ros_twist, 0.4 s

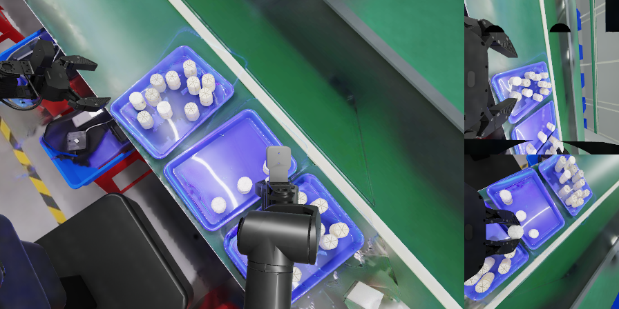R 563 -128 138, 23 32 -92, 82 -57 1, 36. L 356 365 155, 73 -13 -67, -17 -98 0, 108. Camera 374 -209 1021, 16 23 -96, 82 -58 0

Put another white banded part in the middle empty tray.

right_twist: {linear: {x: -0.043, y: 0.249, z: -0.025}, angular: {x: 0.11, y: -0.08, z: -0.17}}
right_gripper: {position: 0.000}
left_twist: {linear: {x: 0.000, y: 0.000, z: 0.000}, angular: {x: 0.00, y: 0.00, z: 0.00}}
left_gripper: {position: 0.108}
